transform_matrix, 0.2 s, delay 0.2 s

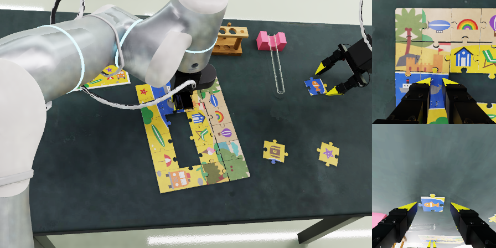R 746 -373 26, -10 49 -87, -98 -20 0, 66. L 672 71 14, 1 -1 -100, -98 -18 0, 17. Camera 145 206 850, 48 -16 -86, -7 -99 15
right matrix: 0.171 -0.980 -0.099 0.746 -0.850 -0.197 0.488 -0.373 -0.498 0.001 -0.867 0.026; gripper: 0.066
left matrix: 0.184 -0.983 0.007 0.672 -0.983 -0.184 -0.010 0.071 0.011 -0.005 -1.000 0.014; gripper: 0.017

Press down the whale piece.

right matrix: 0.170 -0.980 -0.098 0.746 -0.850 -0.197 0.489 -0.373 -0.498 0.000 -0.867 0.026; gripper: 0.067
left matrix: 0.183 -0.983 0.004 0.675 -0.983 -0.183 -0.007 0.073 0.007 -0.003 -1.000 0.022; gripper: 0.057
